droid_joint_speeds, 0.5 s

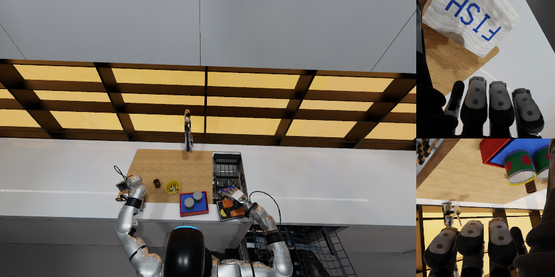R joints -15 -84 13 -4 9 -34 12, 292 -144 167, 8 62 -78, -77 -46 -44, 75, tips -15 -49 142, -16 -145 143, 3 -82 91, 19 -84 92, 32 -91 84. L joints -81 62 -63 33 40 50 -81, 349 339 139, -10 -15 -98, 48 86 -18, 77, tips -13 54 140, -13 152 139, 6 89 85, 19 95 85, 32 100 78. Camera -66 -42 963, 71 -1 -71, 1 -100 3

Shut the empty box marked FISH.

[0.00, 0.00, 0.00, 0.00, 0.00, 0.00, 0.00, 0.03, 0.000, 0.000, 0.000, 0.000, 0.000, 0.000, 0.000, 0.000, 0.000, 0.000, 0.000, 0.000, 0.000, 0.000, 0.000, 0.00, 0.00, 0.00, 0.00, 0.00, 0.00, 0.00, 0.03, 0.000, 0.000, 0.000, 0.000, 0.000, 0.000, 0.000, 0.000, 0.000, 0.000, 0.000, 0.000, 0.000, 0.000, 0.000]
